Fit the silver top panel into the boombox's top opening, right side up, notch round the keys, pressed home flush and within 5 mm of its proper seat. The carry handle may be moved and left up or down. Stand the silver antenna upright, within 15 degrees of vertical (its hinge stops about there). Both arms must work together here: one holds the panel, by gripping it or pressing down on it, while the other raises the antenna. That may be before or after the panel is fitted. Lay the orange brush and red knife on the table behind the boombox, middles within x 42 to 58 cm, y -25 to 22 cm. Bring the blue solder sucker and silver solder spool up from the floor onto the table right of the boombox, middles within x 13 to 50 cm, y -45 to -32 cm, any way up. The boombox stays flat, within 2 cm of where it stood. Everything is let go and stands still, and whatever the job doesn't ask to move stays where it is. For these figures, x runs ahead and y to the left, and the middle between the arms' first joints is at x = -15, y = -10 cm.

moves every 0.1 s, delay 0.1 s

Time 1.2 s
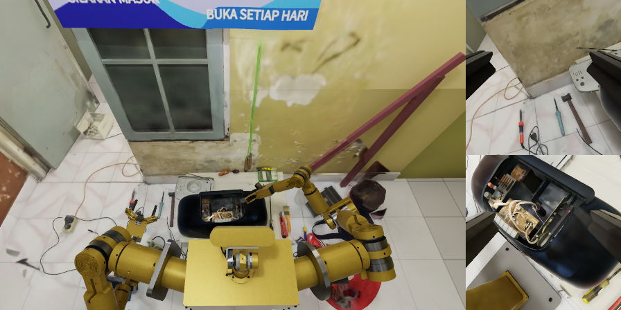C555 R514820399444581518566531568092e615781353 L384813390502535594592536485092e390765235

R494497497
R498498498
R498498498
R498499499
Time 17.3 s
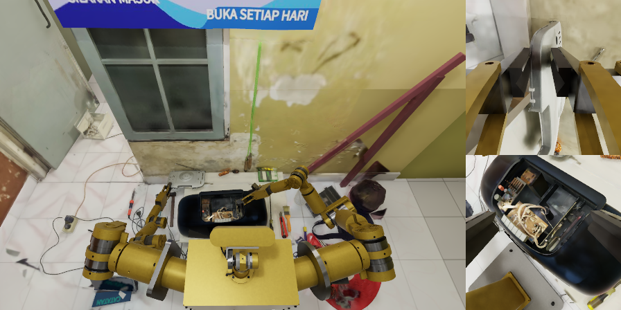C555 R511818398443580517564531570092e613780354 L390892455510549586504413549021e389795327

L499487499505502499480
L499494498503501500482
L499494498503501501483
L500489498504501500483
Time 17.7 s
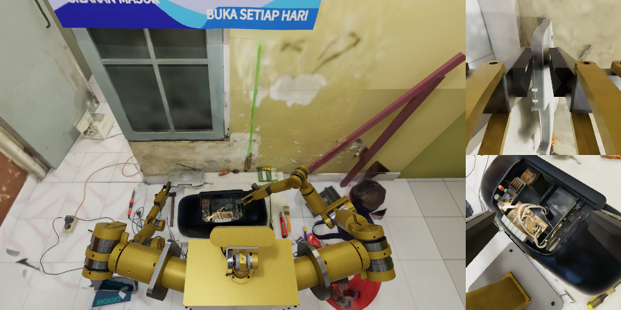C555 R511818398443580517564531570092e613780354 L390888455512544589505410544017e388795324

L500488497504500499484
L501487497505500500490
L501487497505501500490
L501492498503501499490
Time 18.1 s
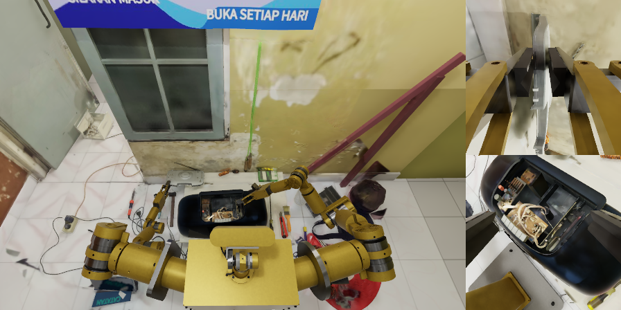C555 R511818398443580517564531570092e613780354 L390882454512538592505407538015e387796321

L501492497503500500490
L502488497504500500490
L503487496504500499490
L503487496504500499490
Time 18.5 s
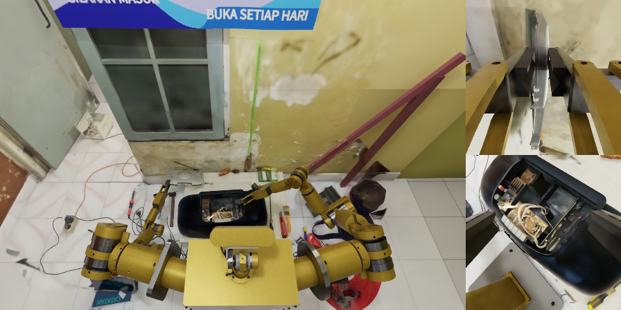C555 R511818398443580517564531570092e613780354 L391877454513533594505405532010e387797318

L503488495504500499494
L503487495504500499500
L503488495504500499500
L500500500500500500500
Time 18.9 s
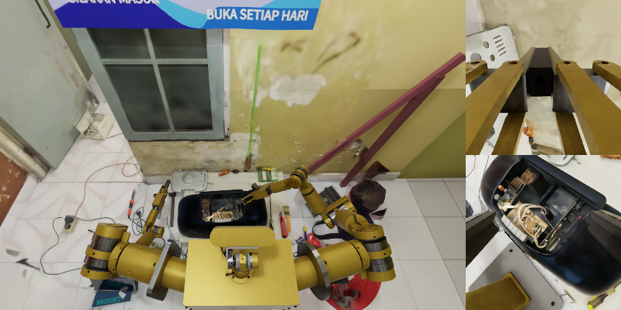C555 R511818398443580517564531570092e613780354 L392872452513526595504404526000e388797314

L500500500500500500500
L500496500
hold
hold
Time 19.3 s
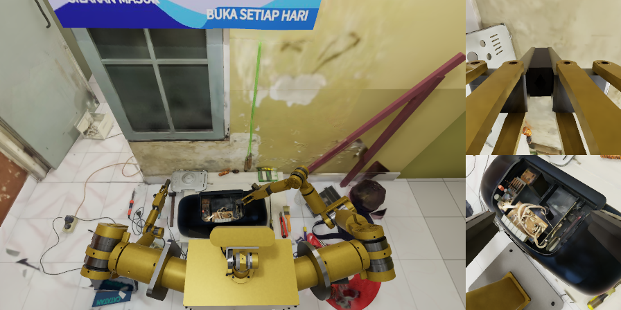C555 R511818398443580517564531570092e613780354 L392871452514526596504403525000e388798314

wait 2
R496500503500500501500e499501499
R487498509501500503500e496500499
R475496518503499506500e491500500
R465496527504498508500e486499500
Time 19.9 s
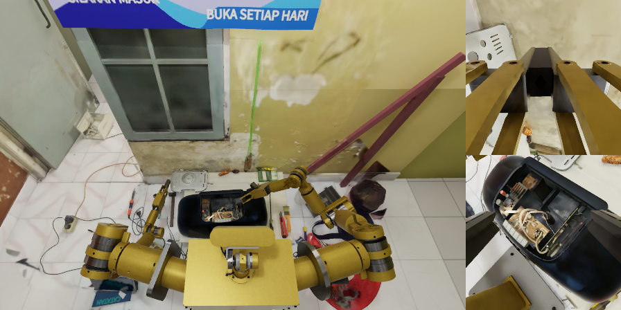C555 R507817401440578519563531571092e611780353 L392871452514526596504403525000e388798314

R459497533504499509500e482498501
R456497539506500510500e479496501
R456500544508501509500e476496501
R459504545508502508500e474495500
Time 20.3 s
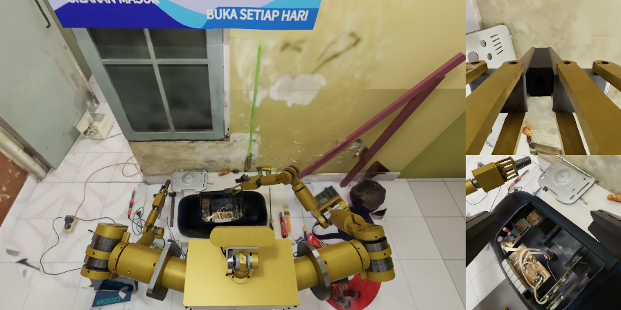C555 R490816417430567525558532575092e604780354 L392871452514526596504403525000e388798314

R463508545509502507500e474494500
R469513542509503504500e474493500
R476516538509504502500e475493499
R481517532509504501500e478493499
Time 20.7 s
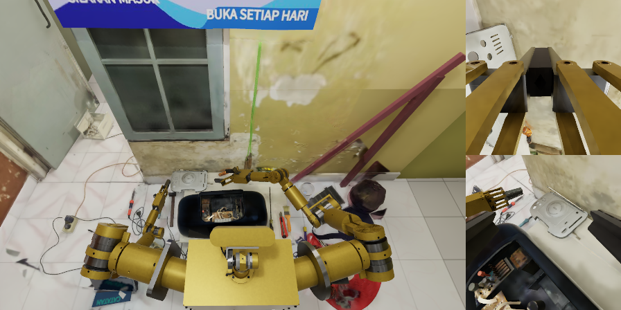C555 R476821436426557537558525577092e594777354 L392871452514526596504403525000e388798314

R487519525508504499500e481494498
R491517518506504498500e484494499
R493513512505503498500e487495499
R496508506503501499500e492497499
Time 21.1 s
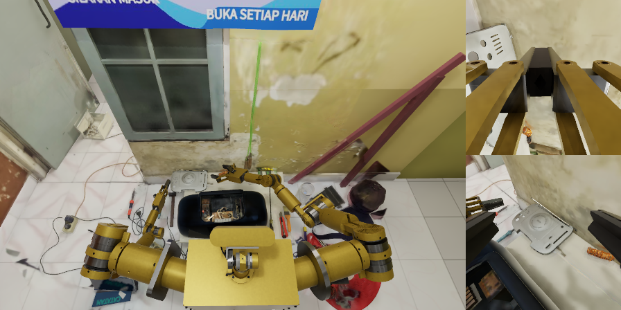C555 R472827447430553547563516576092e587775353 L392871452514526596504403525000e388798314

R498503501e497499500
hold
hold
hold
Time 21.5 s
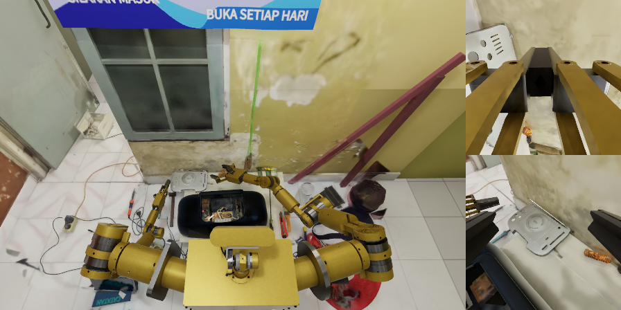C555 R471829448430553549563514576092e585774353 L392871452514526596504403525000e388798313

hold
L500502497499500500540
L500504494498499500540
L500506493498499500540
L501506494498499500540
L501505494498499500530
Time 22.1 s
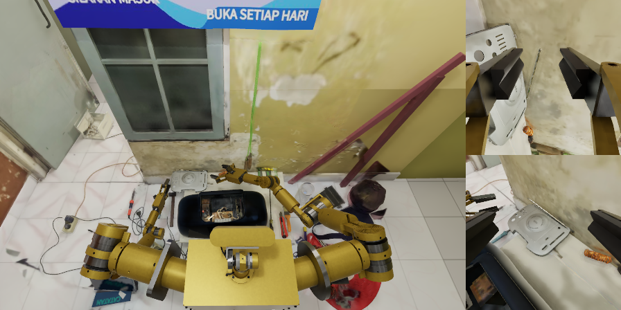C555 R471829448430553549563514576092e585774353 L392872450513528595503404527046e389798311

L501504494498499500518
L501504495498500501505
L501503496
L500503496499499500500
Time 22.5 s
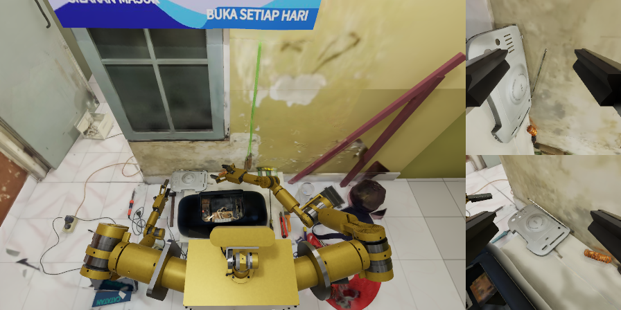C555 R471829448430553549563514576092e585774353 L392874448511530595503405530069e390798309

L500503496
L501503497
L500503497499500500500
L500502498
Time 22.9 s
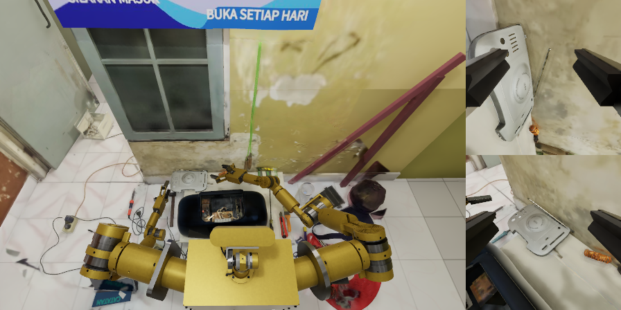C555 R471829448430553549563514576092e585774353 L392875447511531594503405531069e391798308

L500501498
L501502497499500500500
L501502498
L501502498
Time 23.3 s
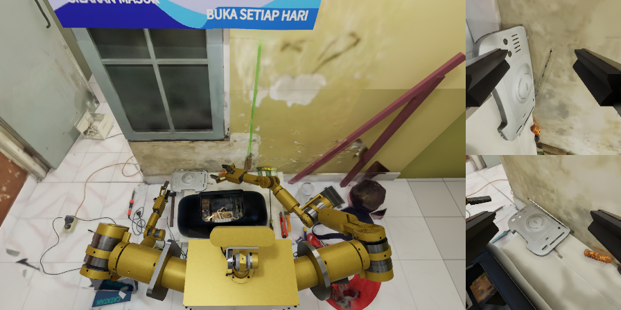C555 R471829448430553549563514576092e585774353 L392876446510532594503405532069e391798307

L500502498499499500500
L500502498
L501501498
L501502497
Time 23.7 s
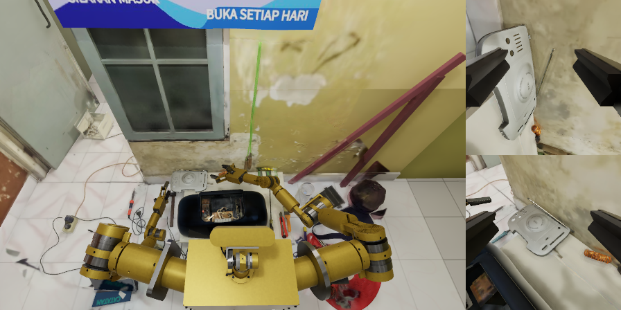C555 R471829448430553549563514576092e585774353 L392876445510533594503406533069e392798306

L500502497499500501500
L500502498
hold
hold
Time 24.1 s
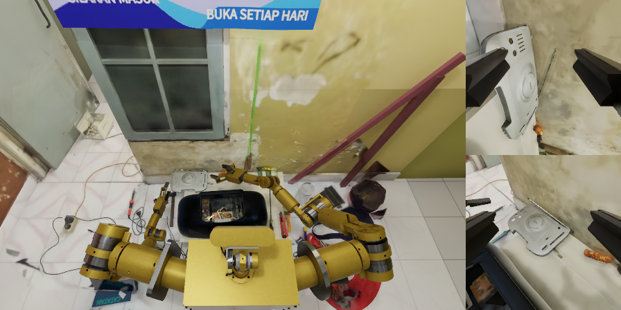C555 R471829448430553549563514576092e585774353 L392877445509534594503406534069e392798306

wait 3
L496512503496498501500e506500507
L495538508488495502500e518499525
L509553510483495501500e528496539
L522538511486497498500e525494535
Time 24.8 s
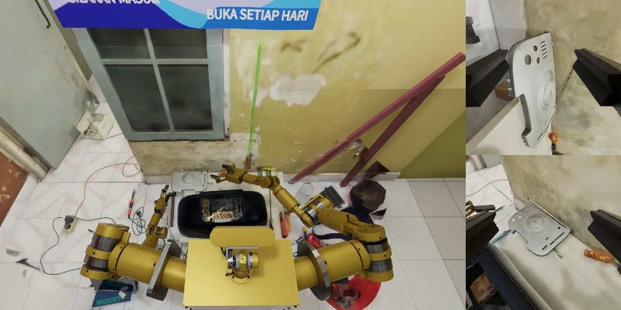C555 R471829448430553549563514576092e585774353 L390889444505546589505411546069e396798310

L516513508494499497500e513496517
L505499505
L500498502
hold
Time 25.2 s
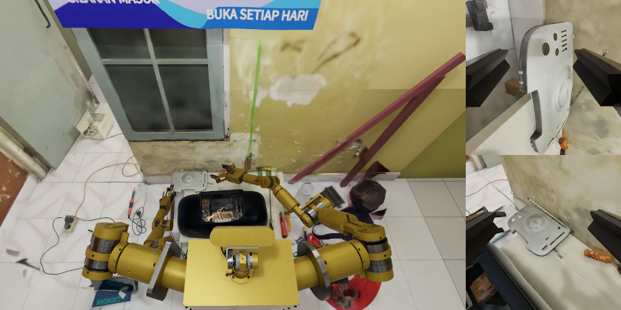C555 R471829448430553549563514576092e585774353 L396895447505553584502415553069e401797318

hold
L500504505499499500496
L500508509497499500500
L500505513497499500500
L499504514497499500494
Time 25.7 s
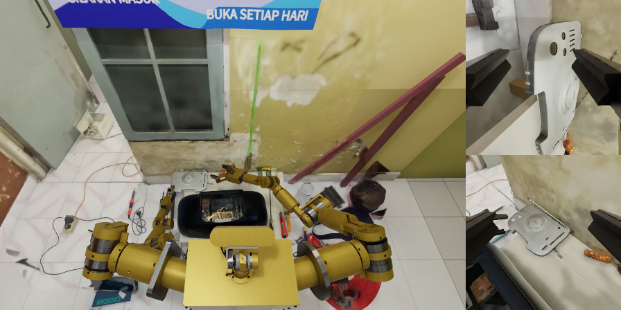C555 R471829448430553549563514576092e585774353 L396898448504556583503417556066e402796322

L500507513497499500495
L499505513498499500500
L499505514497498499495
L499506514497499499495
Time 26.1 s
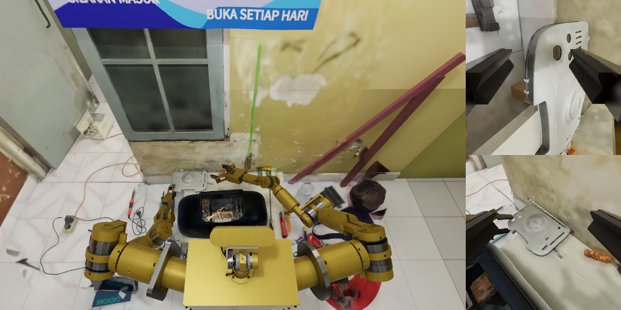C555 R471829448430553549563514576092e585774353 L396902452503560580503420560061e402794331

L499504514498498499500
L497495510501501500495
L499485508504502498495
L502487501504507501491
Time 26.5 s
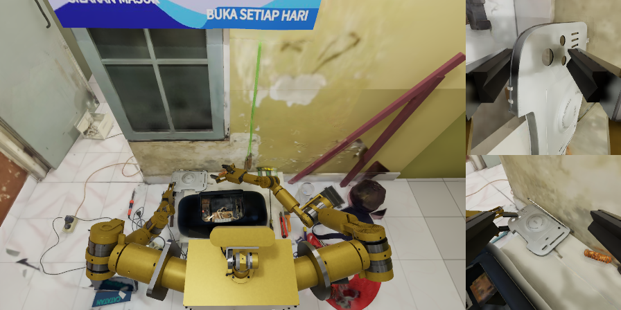C555 R471829448430553549563514576092e585774353 L396901457504561579500420561055e399791337

L504488499504508501494
L501494499503505502500
L500494499503505502493
L501488502504506499493
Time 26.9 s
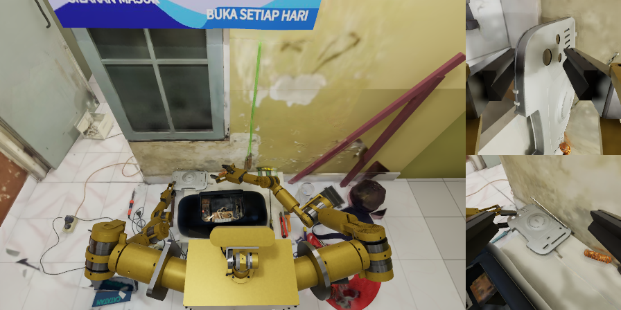C555 R471829448430553549563514576092e585774353 L397897457510556582506417556047e395793333

L499487503504507501492
L498489502503507501500
L499493502502504500500
L497499500
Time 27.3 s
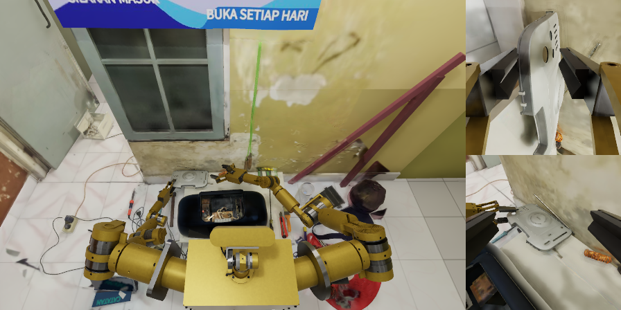C555 R471829448430553549563514576092e585774353 L397892459517552584509414551039e389793332

hold
hold
hold
L500500500500500500461
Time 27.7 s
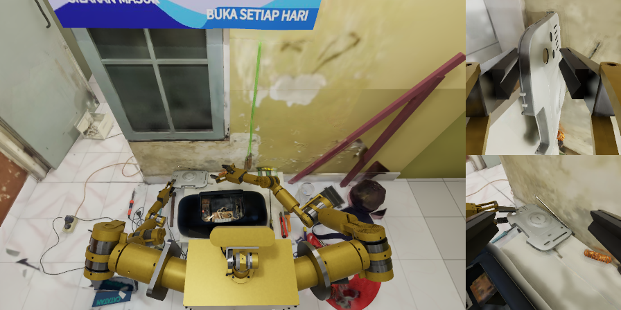C555 R471829448430553549563514576092e585774353 L397892459518552584510414551039e388793332

L500500500500500500461
L500500500500500500473
L500500500500500501477
L500500500500500501477
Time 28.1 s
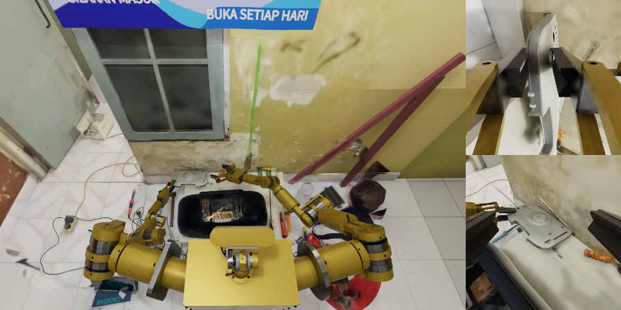C555 R471829448430553549563514576092e585774353 L397891459518551584509414550023e388793332

L501500500500500501477
hold
hold
hold
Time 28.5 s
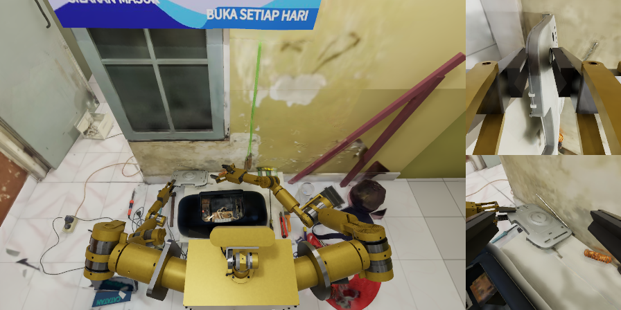C555 R471829448430553549563514576092e585774353 L397891459517551584510414550023e389793332

hold
L500497500501499498490
L499493501503499497490
L499492501504498497490
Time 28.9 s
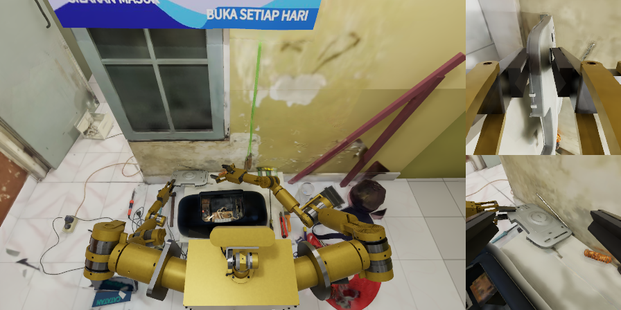C555 R471829448430553549563514576092e585774353 L397889460517549585508413549022e389793332

L499493501503498497480
L500493502503498497481
L500492502504498498482
L500496501502499498483
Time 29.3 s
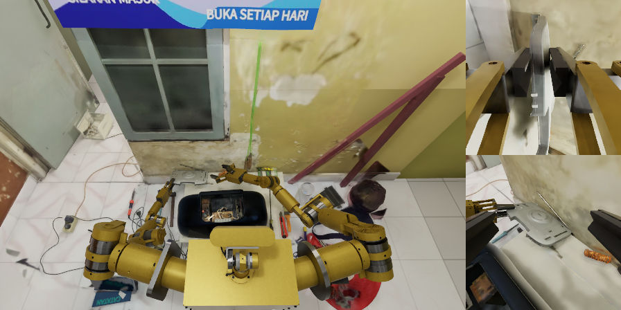C555 R471829448430553549563514576092e585774353 L396886460517544588503410544017e389793331

L501500500500500499483
hold
hold
hold
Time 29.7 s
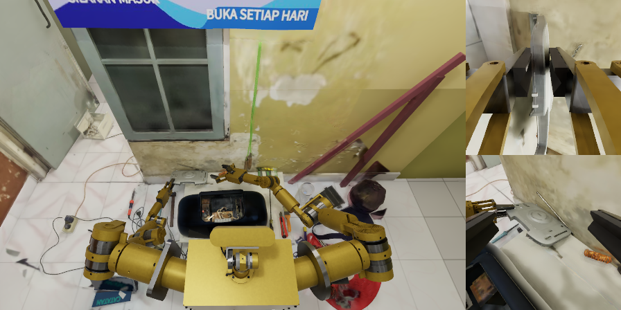C555 R471829448430553549563514576092e585774353 L396886460516543589501410544017e389793331

hold
L500496498503500500490
L500491497505500500490
L500491496504499500490
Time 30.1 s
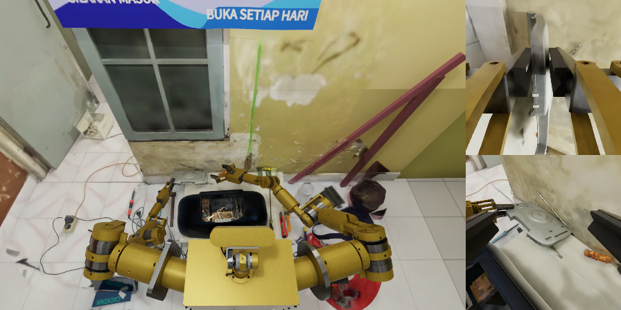C555 R471829448430553549563514576092e585774353 L397884460517541590502409541016e389794331

L500491495504500500490
L501492495504500499490
L500492496504500499490
L500495497
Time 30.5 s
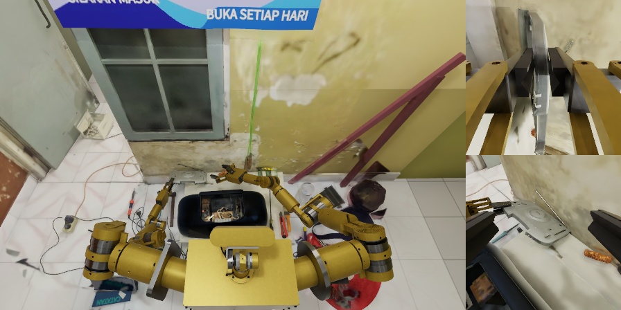C555 R471829448430553549563514576092e585774353 L396880459517535592503406535015e389795328

hold
hold
hold
hold
L500496502
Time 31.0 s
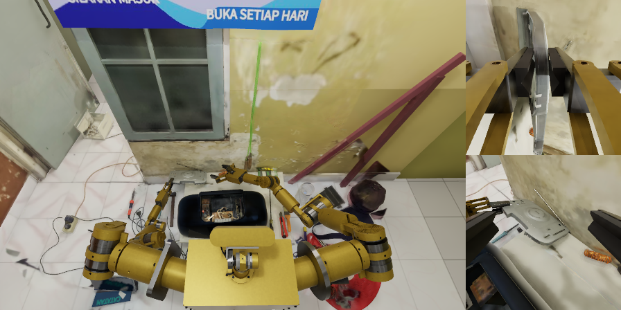C555 R471829448430553549563514576092e585774353 L396880458517534593503406534015e389795327

L500492504
L501489505
L501490505
L501494502
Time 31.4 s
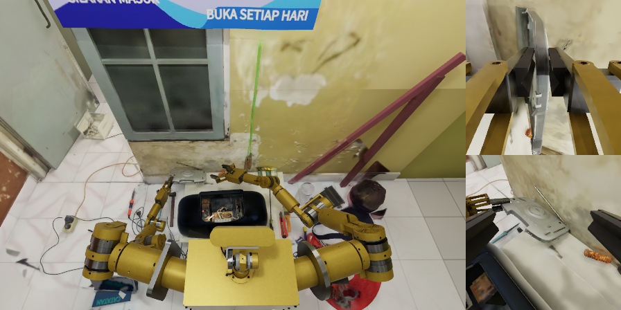C555 R471829448430553549563514576092e585774353 L396877460516534593502406534014e390796325

L501498501
L500500500
hold
hold
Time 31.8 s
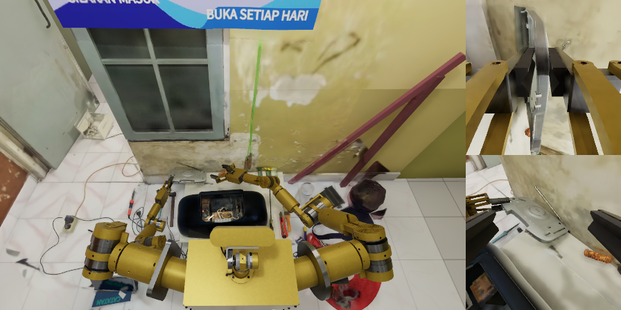C555 R471829448430553549563514576092e585774353 L396877460516534592502406535014e390796324

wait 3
L500498499502500500490
L501496497503500500490
L500496496503499499490
L500495497503500499490
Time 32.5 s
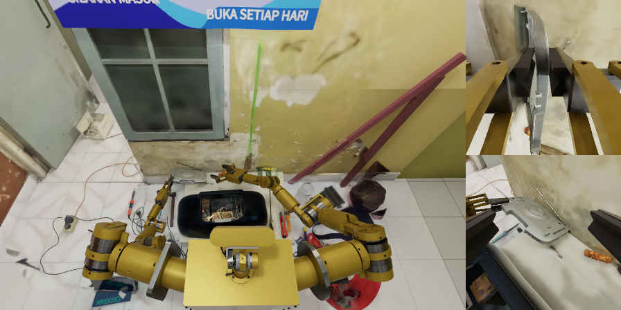C555 R471829448430553549563514576092e585774353 L396875459517531593502405532014e390796324

L500496497503500499490
L500496496503500499490
L499498498
hold
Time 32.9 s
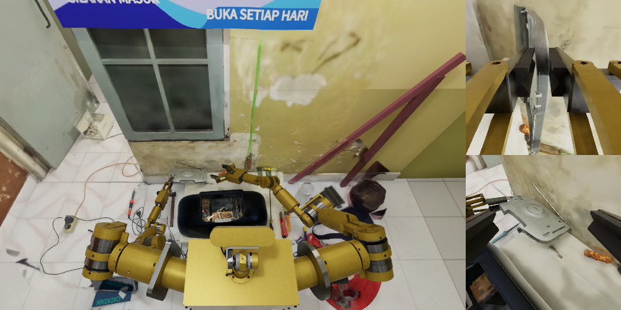C555 R471829448430553549563514576092e585774353 L397874457517527595501404528014e390796323

hold
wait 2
R503499495499500499500 L500498499502500500490
R507498490498499498500 L500496498
R508497489498499498500 L500496498502500500490
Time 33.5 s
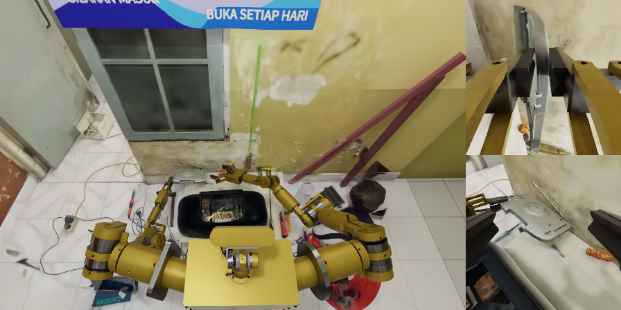C555 R471828446430553548563515576092e586775353 L397873457517526595501403526014e389796324

R509498489 L501495497503500500490
R509497489498499499500 L500497497
R509499488497499498500 L500496498502500500490
R506499495 L501498497
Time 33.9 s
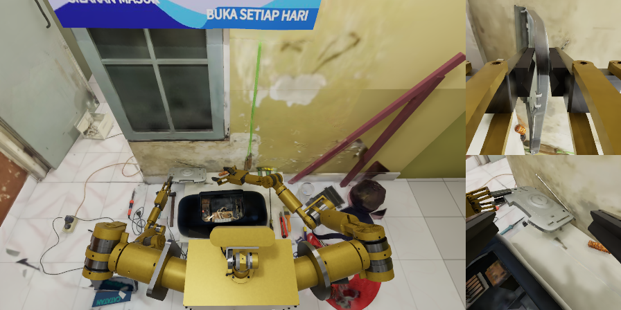C555 R474826441431556545563516576092e589777351 L396870457517522596501403523014e389796323

R505498494499500499500 L500498497501500500490
R507498490498500499500 L500496497502500500490
R508497488498499499500 L501496497502500500490
R509498489498499499500 L501496497502500500490
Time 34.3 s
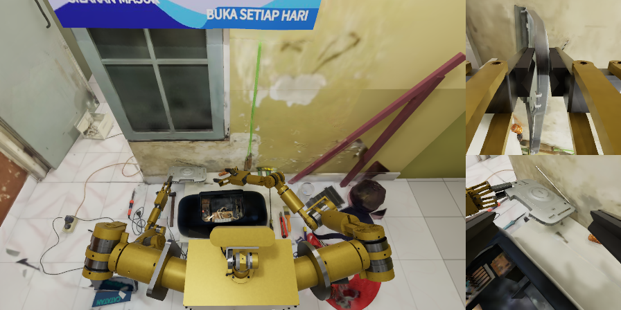C555 R477825438431559543563517576092e592778351 L397869456517520597501402520014e389796323

R509498490498500498500 L500495497502500500490
R509498489497500498500 L501496496502500500490
R505497493 L501497498
R505498494499499499500 L501497497502500500490
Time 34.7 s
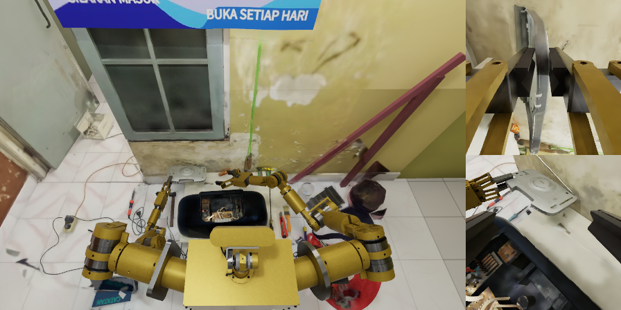C555 R480824433433562540563519576092e594780350 L397866455517516597500401517014e390796322

R507498490 L501493495503500500490
R509497489498500499500 L501493495502500499490
R509499488497500499500 L502493494502500499490
R508497489498499499500 L502493493503500500490
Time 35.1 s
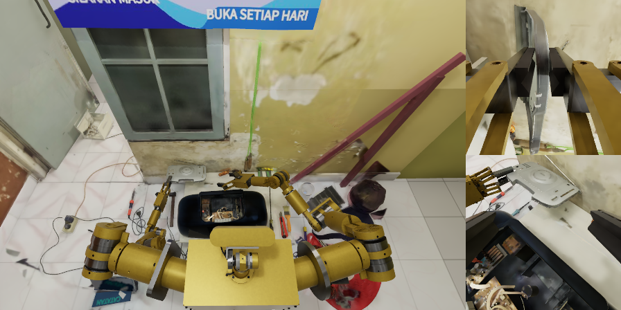C555 R483823429433564538562520576092e597780350 L397863454517513598499401513014e390797321

R509498489498499498500 L502493494503500500490
R506498494 L501497497
R505498494498500499500 L502497496501500499490
R507498490 L502494495502499499490
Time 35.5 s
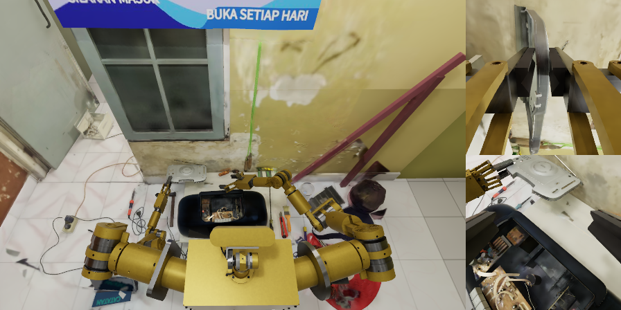C555 R486823425434566535562521576092e599781350 L398861452517509598499400510014e390797319

R508497489498499499500 L502492494502500500490
R508498488497499498500 L502493494502500500490
R508496490 L501493494502500500490
R508496490498499499500 L503493495502500499490
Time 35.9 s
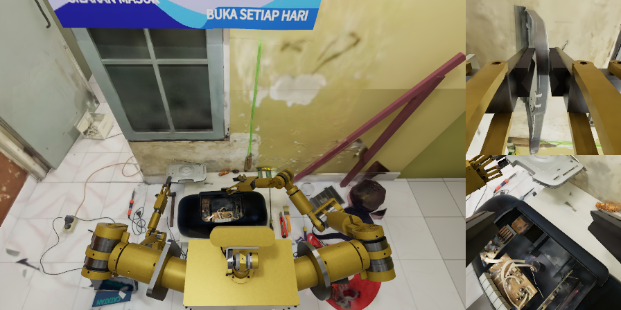C555 R489822420435569532562523575092e601781350 L398857450516506598498400506014e392798315

R506499493 L501496496
R506498494499500499500 L502496496501500500490
R507498490498500499500 L502492495502500500490
R508497489497499499500 L503491494
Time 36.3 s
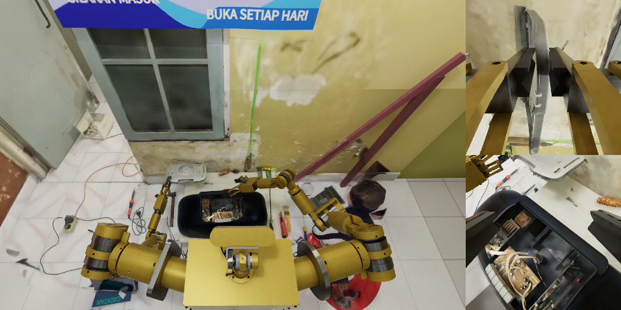C555 R492821416436571530562524575092e602781351 L398855448516504599498400504014e392798313

R508497489497499499500 L503491494502500499490
R509497490498500498500 L504491493
R508497490498500498500 L503492494502500499490
R505498494 L502495495
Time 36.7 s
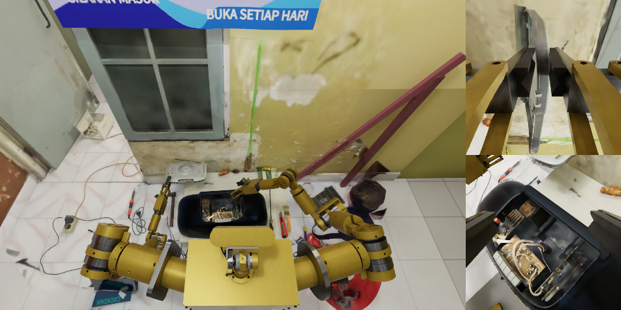C555 R495820411437573526562526574092e604781351 L399850446516500599497400501014e394799309

R505498494499500499500 L502495496
R507498490498500499500 L503491495
R508497489498499499500 L504490493
R509498489498499499500 L504490493501500500490
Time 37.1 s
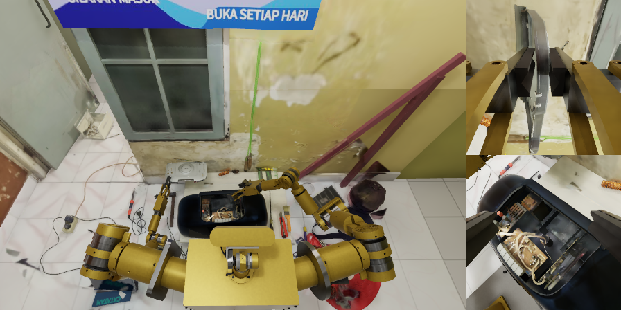C555 R498819408438575524562527574092e605781351 L400847445516499599496400500014e395799305

R508497489498500499500 L504490493
R508497489497500498500 L504490494501500499490
R505498494 L503494496
R505498494499499499500 L503494496
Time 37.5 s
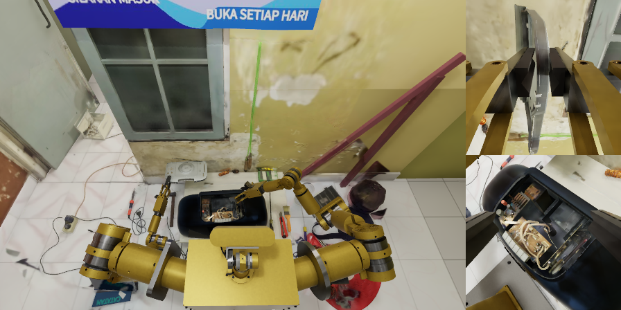C555 R501819403440577521562528573092e607781352 L401843443516498599495400499014e397799300

R507497490498499499500 L503491495501500500490
R508497489 L504490494
R507497491498500499500 L504491494
R507498491 L503492494501500499490
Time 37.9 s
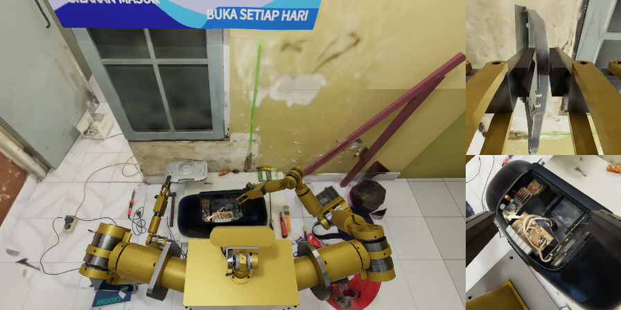C555 R503817399441578519561529573092e608781353 L402839441516497599495400497014e399798296

R506497492498499499500 L503493495
R506499493 L503494496
R504499496 L502495497
R502499498 L502496497
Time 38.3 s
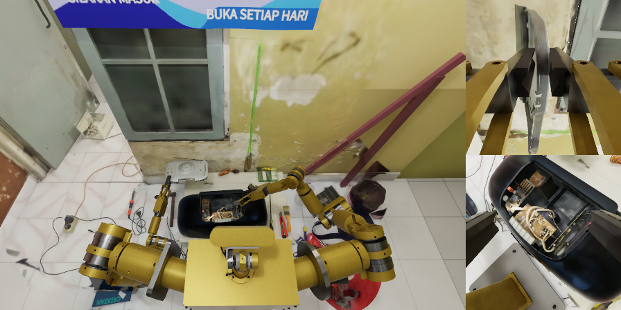C555 R506817396441579516561530573092e609780353 L403836439516496599495400497014e400798293

Re504496505 L502495497e495499494
Re504496505 L502495496501500500490e495499494
R501501501 L504496496
R501500500 L502496497
